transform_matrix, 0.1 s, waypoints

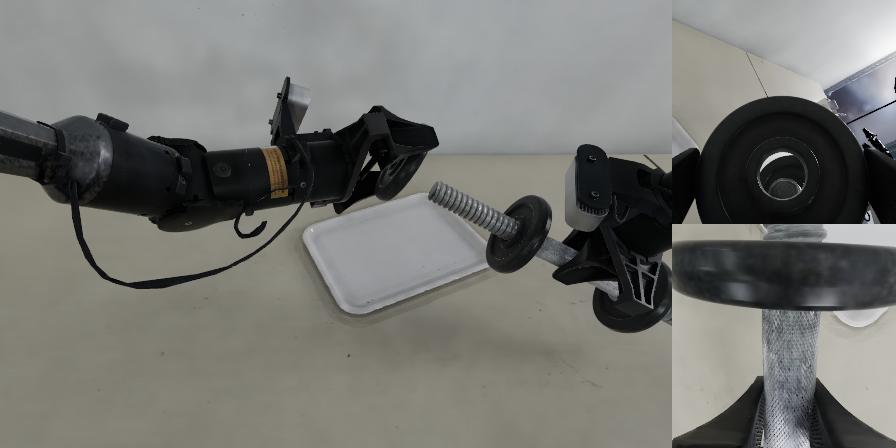R 312 -263 121, 28 30 -91, 93 -33 18, 24. L 373 -71 218, 42 -89 -16, -44 -36 82, 94. Camera 13 -10 446, 75 2 -66, 1 -100 -2
right matrix: 0.248 0.926 0.285 0.312 0.893 -0.332 0.305 -0.263 0.377 0.179 -0.909 0.121; gripper: 0.024
left matrix: 0.792 -0.440 0.422 0.373 0.275 -0.360 -0.891 -0.071 0.544 0.823 -0.164 0.218; gripper: 0.094

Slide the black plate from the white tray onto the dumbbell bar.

right matrix: 0.263 0.912 0.315 0.322 0.872 -0.364 0.326 -0.259 0.412 0.189 -0.891 0.125; gripper: 0.000
left matrix: 0.784 -0.456 0.420 0.373 0.287 -0.334 -0.898 -0.073 0.550 0.825 -0.132 0.232; gripper: 0.053
